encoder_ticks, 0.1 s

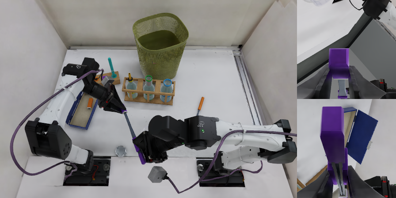R joints 85 73 75 -46 -10 -100, 35 60 274, -13 72 -68, -12 67 73, 14. L joints -10 83 79 -83 48 -32, 189 131 244, -11 -74 -66, 41 -64 65, 15. Camera -167 14 940, 50 1 -87, 0 -100 -1
3015,2874,2906,1519,1930,905,14,1935,2998,2942,1102,2599,1688,15

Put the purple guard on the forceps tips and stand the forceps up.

3009,2878,2905,1520,1925,899,0,1935,2998,2942,1102,2598,1689,0
